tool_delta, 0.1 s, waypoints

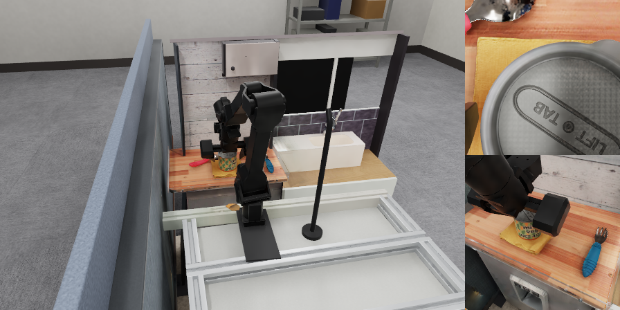R -20 630 1001, -7 89 45, 99 0 16, 86. Camera 677, 0 52 85, 100 0 0

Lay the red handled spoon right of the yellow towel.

R499500454500500500500
